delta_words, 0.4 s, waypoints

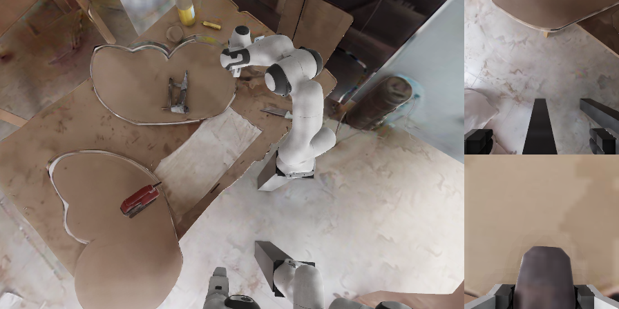R 1 1182 844, -17 99 0, -15 -2 99, 46. L -47 984 -297, 1 100 1, 7 -1 100, 78. Camera 1289, 0 97 25, 100 0 0

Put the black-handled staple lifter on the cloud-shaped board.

R left 80 down 2 near 13 tipnear 1 ccw 29 tipright 1 close 46
